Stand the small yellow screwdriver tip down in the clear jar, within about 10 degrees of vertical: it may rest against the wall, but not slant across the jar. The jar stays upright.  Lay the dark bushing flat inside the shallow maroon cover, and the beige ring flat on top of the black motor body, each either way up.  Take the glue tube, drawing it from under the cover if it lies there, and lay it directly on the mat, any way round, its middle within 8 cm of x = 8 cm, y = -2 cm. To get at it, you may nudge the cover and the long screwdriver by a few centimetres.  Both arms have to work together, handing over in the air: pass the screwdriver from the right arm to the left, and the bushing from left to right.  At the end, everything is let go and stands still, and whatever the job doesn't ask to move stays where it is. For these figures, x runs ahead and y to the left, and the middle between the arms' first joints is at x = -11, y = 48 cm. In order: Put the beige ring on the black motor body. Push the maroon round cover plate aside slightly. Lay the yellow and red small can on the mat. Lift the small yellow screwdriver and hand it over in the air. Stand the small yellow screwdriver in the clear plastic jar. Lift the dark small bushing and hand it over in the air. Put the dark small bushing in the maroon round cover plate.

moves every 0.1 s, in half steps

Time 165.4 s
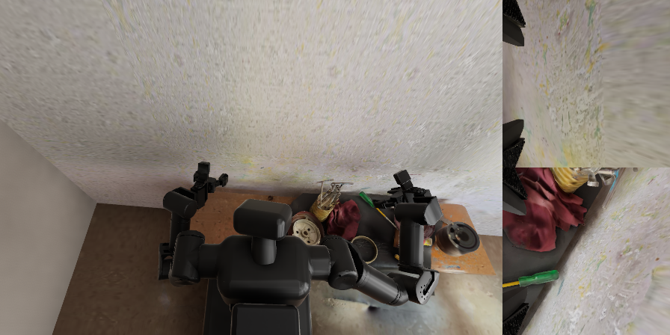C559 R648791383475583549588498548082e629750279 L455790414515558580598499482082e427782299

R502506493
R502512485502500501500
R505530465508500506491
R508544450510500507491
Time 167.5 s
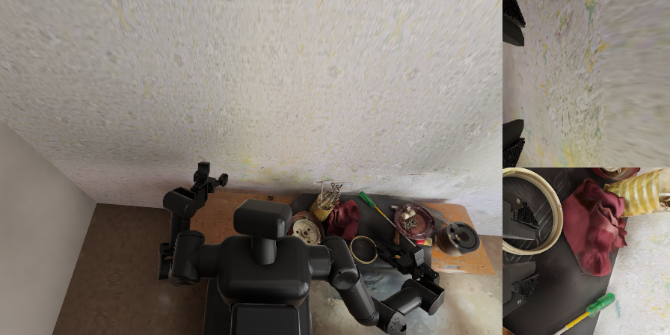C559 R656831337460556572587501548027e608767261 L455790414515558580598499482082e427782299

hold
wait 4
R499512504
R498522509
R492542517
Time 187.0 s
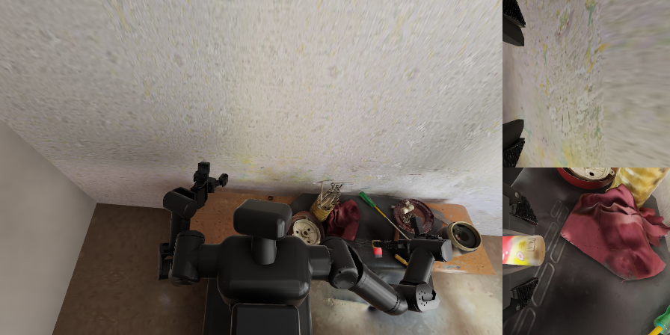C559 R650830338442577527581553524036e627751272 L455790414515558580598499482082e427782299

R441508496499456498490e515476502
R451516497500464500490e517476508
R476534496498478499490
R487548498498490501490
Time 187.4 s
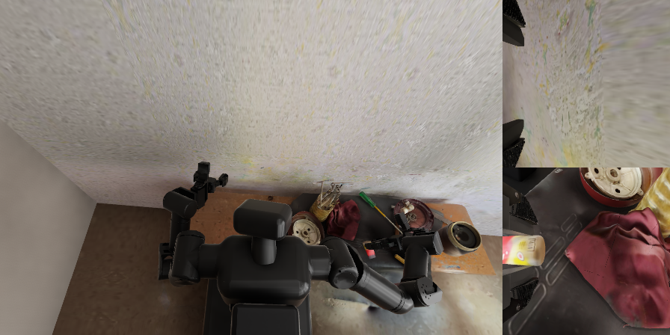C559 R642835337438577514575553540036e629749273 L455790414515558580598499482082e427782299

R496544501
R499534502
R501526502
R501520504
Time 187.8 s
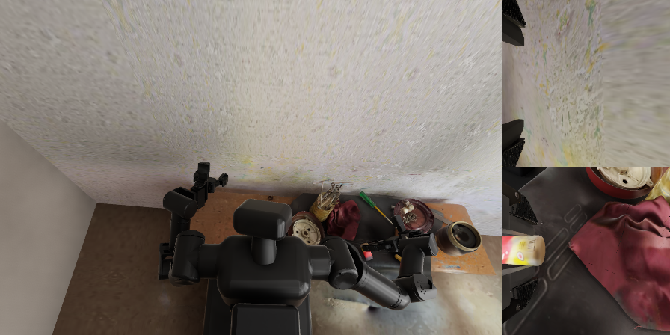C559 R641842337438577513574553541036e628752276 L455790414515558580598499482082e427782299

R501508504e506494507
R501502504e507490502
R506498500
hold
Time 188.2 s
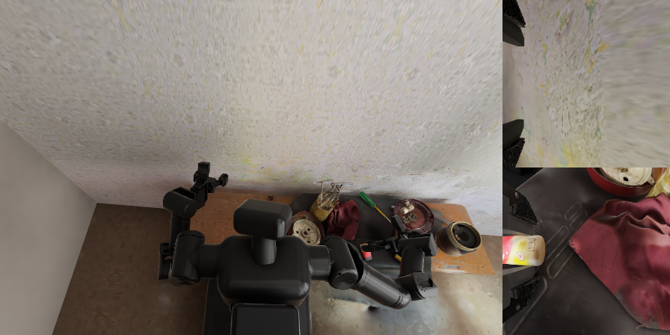C559 R641843337438577513574553541036e628751277 L455790414515558580598499482082e427782299

R503496503
R501496504
R501496504
R503496503
R503496503
R503498503
R504498505
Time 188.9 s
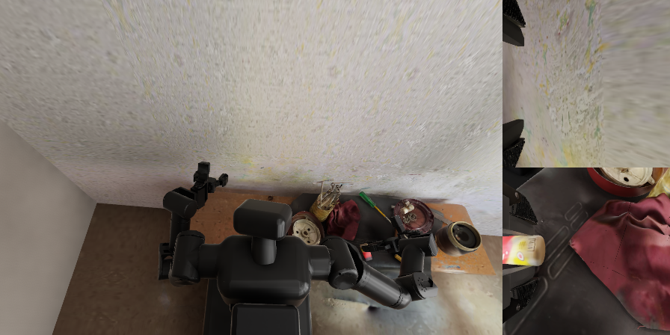C559 R641843337437577513574553541036e628751277 L455790414515558580598499482082e427782299

R504496505
R501496504
R501496504
R503496503
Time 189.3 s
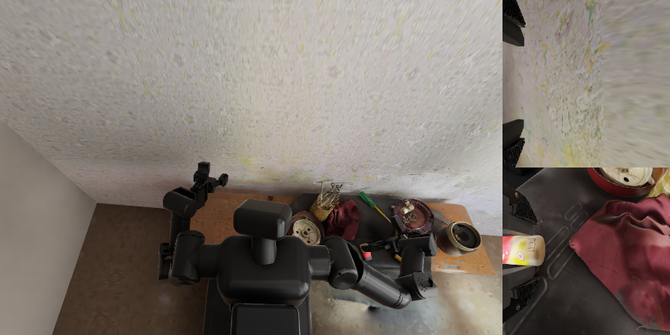C559 R641843337437577513574553541036e628751277 L455790414515558580598499482082e427782299

R504498505
R504498505
R503496503
R503496503
R503496503
R503496503
R503496503502500499525
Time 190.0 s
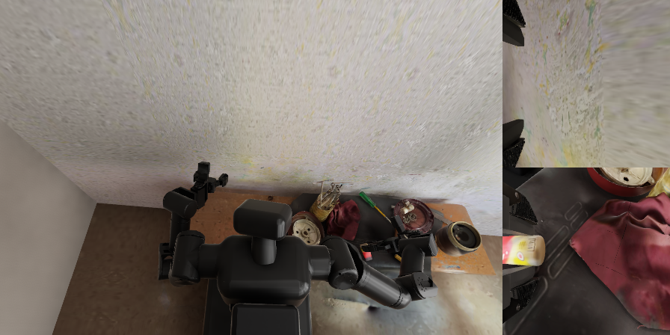C559 R641843337438577513574553541037e628751277 L455790414515558580598499482082e427782299

R504494505502500499525
R504484505502500499523
R505474503500500500511
R515452500
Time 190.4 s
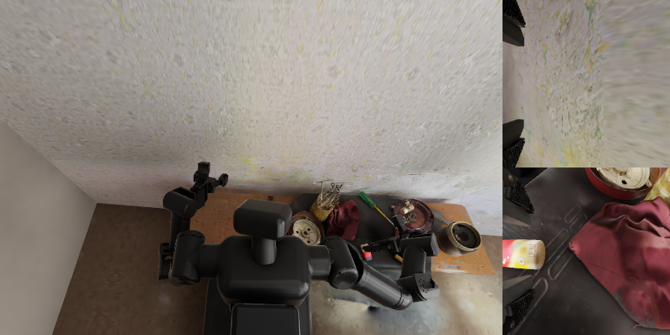C559 R642839337437577513574553540060e629749275 L455790414515558580598499482082e427782299

R519434501
R534440494501494489500
R547456489501488481500e520450482
R568478476502480470493e518452484
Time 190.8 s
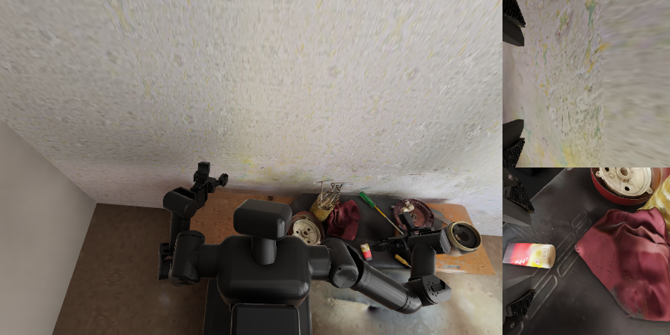C559 R650830335444582510576546545060e632742272 L455790414515558580598499482082e427782299

R585492469501474460493
R597500462499472454488
R606498463500468450491
R600498465501468454489
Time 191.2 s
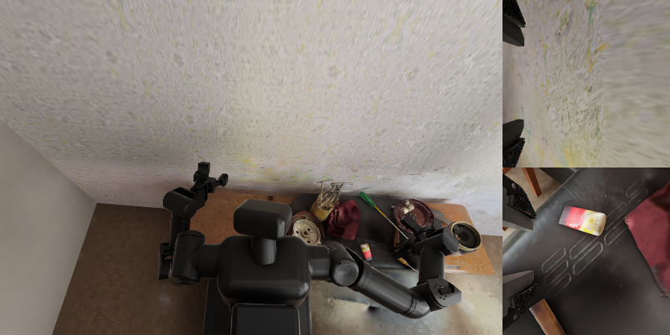C559 R671830327473596501576520561049e634736268 L455790414515558580598499482082e427782299

R591498468502472458492
R573498471501478466492
R556498478500482473495
R538498489501488481500
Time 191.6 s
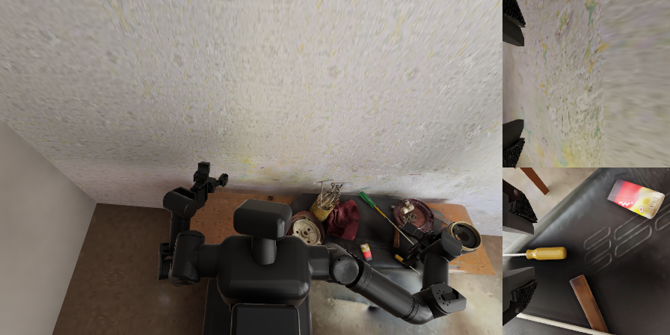C559 R685830321497600499569503572040e633733263 L455790414515558580598499482082e427782299

R521498494501492489500
R511498501501496496500
hold
hold
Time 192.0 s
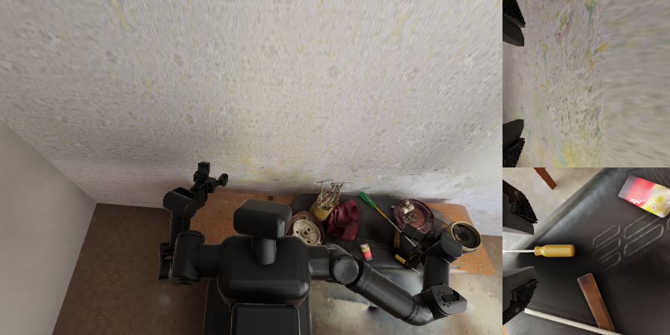C559 R687830320500600499567501574040e633732262 L455790414515558580598499482082e427782299

R500498506
R500498506
R499498504
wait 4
R499512502
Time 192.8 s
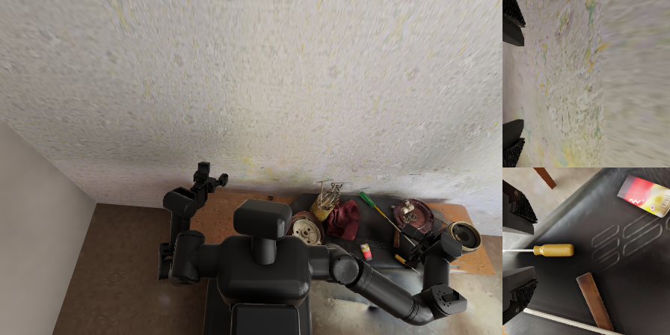C559 R687831320500600500567500574040e633733263 L455790414515558580598499482082e427782299

R499524502
R498546499
R497560497
R498558494
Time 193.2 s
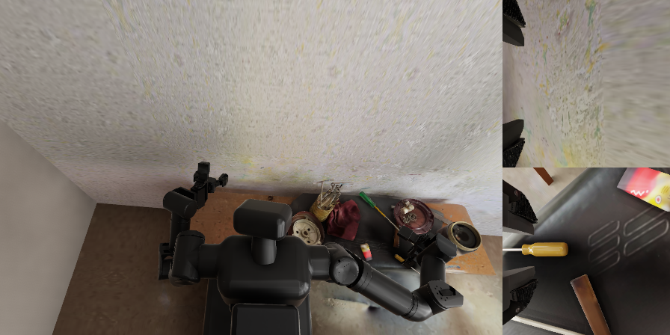C559 R687839321500600500567500574040e633735266 L455790414515558580598499482082e427782299

R499550496
R500536500
R499526498
R502514499500498500460
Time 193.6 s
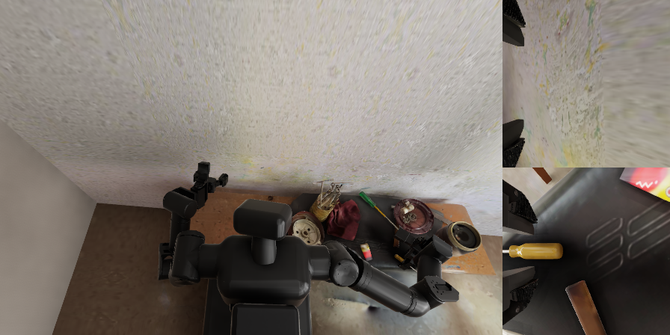C559 R687846320500600500567500574035e633737269 L455790414515558580598499482082e427782299

R500504500500498500460
R500500500500500500470
R500500500500500500482
R502500499500500500482
R502500499500500500482
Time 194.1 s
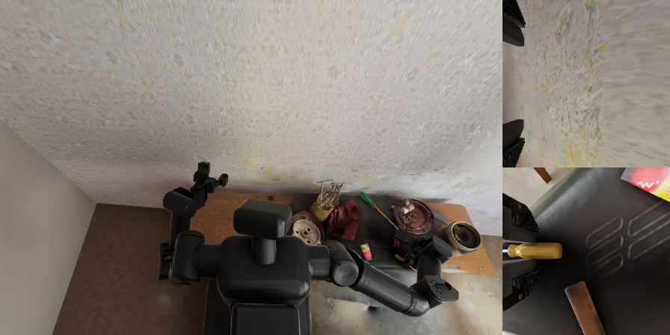C559 R687846320500600500567500574019e633737269 L455790414515558580598499482082e427782299

hold
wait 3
R500488500 L502500499
R500478500 L504498499500502500500
R500450500 L507496496502506499500e472490496
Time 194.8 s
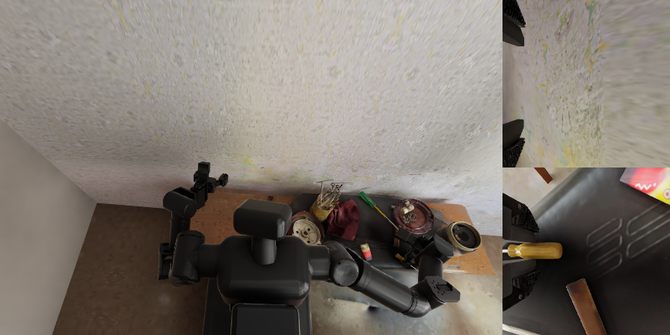C559 R687843321499600500567501575019e634736268 L455789414516557580598499481082e426782298

R498430499 L513494494501508498500e461484495
R492418509502500501490 L514498490499508498500
R482416516506498505490 L518498489499510498500
R456414536509498510490 L523492487501514498500e458480493
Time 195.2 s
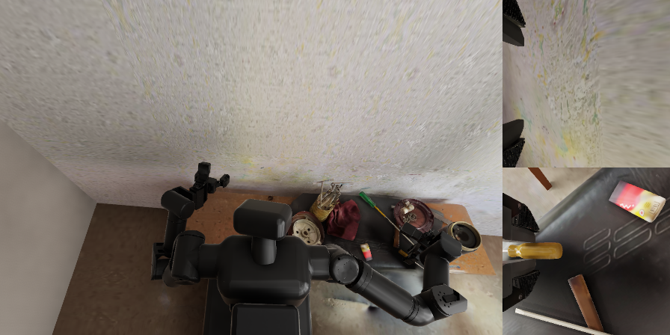C559 R683827323496600501566502575019e633732262 L459787413523556580597497475082e420779297

R434412552511496516490 L527490486501516496500e450476492
R421412565514494519490 L529492483501520496493
R419414565514496521490 L534490482503522495493
R417414566514496521490 L538486479503522495491
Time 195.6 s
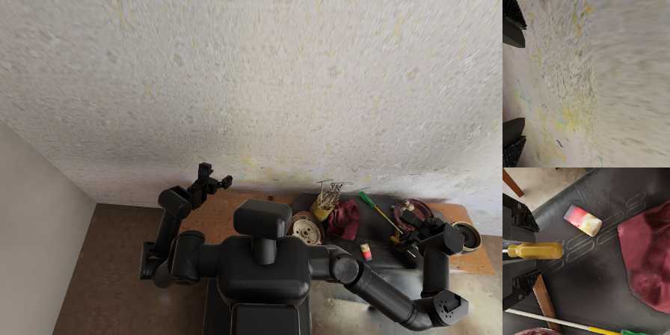C559 R667810335481598509564505577019e632731259 L465784410536553577592494461078e411774296

R418412569514494521490 L541484478503524495493
R418412568514494521490 L544482479503526495493e462472498
R418412568514494521490 L541484478503526495495e463472500
R418412568514494521490 L543486477503526495494
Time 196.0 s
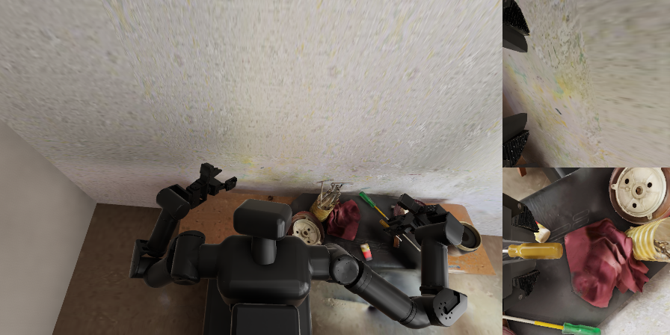C559 R649793348465592518560507580019e632731261 L474780406552549570583492444070e405770296

R418412568514496521490 L541486478503526495495
R415414566516496520490e512484521 L541484478503526495494
R411416565516494520490e515480523 L541480482503526495495
R409426560514494521490 L541476484505526494494
